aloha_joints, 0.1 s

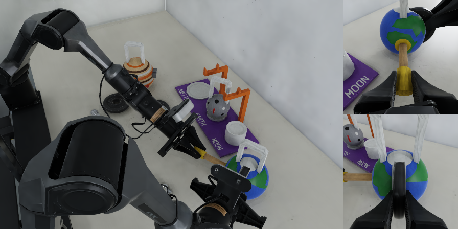R joints -25 111 -41 -71 -51 28, 405 -316 84, 76 43 -49, 49 -87 -2, 15. L joints -45 136 -83 36 -26 -26, 393 -165 59, 43 -79 -44, -87 -48 1, 21. Camera 126 -558 669, 31 64 -71, 89 -45 -1
[-0.793, 2.367, -1.448, 0.631, -0.447, -0.452, 0.21, -0.445, 1.938, -0.710, -1.231, -0.898, 0.496, 0.15]

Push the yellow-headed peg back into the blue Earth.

[-0.793, 2.367, -1.448, 0.631, -0.449, -0.451, 0.00, -0.450, 1.944, -0.721, -1.219, -0.878, 0.491, 0.28]
